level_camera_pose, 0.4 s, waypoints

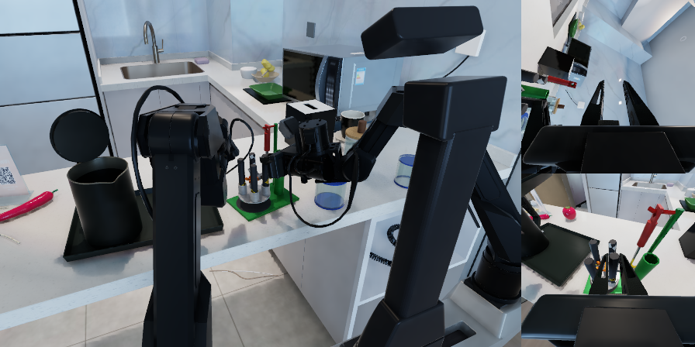R 14 386 763, -68 22 70, 72 -1 69, 17. L -95 282 747, -3 -15 99, -47 -87 -14, 32. Camera 533, 0 49 87, 100 0 0
R504596441432522570572499569017 L476570437497485599453413486032

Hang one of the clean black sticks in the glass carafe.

R503592440432520570572500569000
